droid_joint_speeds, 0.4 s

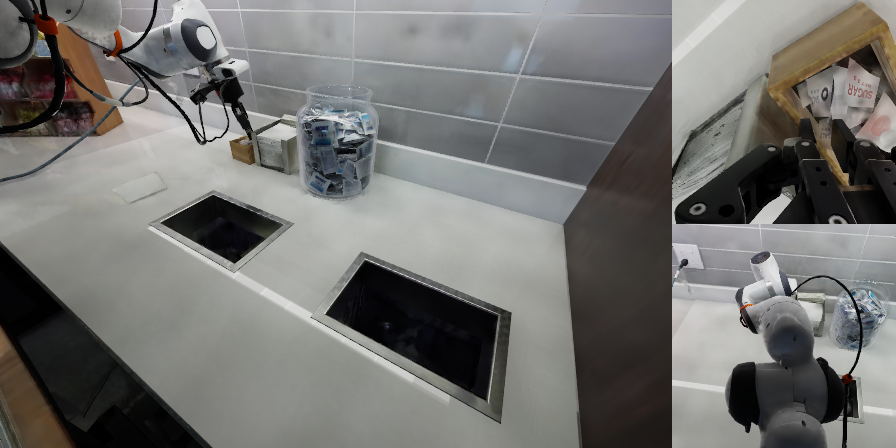R joints 5 53 16 -60 -31 119 62, 804 140 88, 20 -20 -96, 59 80 -4, 21. Camera 227 -578 403, 66 43 -61, 56 -83 2

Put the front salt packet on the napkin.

[0.01, 0.00, -0.01, 0.00, 0.00, 0.01, 0.01, 0.77]
